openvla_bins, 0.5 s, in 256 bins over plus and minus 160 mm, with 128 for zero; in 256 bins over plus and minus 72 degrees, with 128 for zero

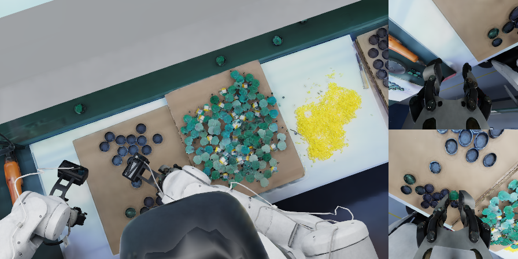R -83 135 1255, -29 -2 96, 51 -85 14, 20. L -316 216 1183, 0 15 99, 94 35 -6, 46. Camera 1296, 0 -15 -99

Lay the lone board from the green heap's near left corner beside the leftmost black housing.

108 129 147 128 128 125 27 128 128 128 128 128 128 101
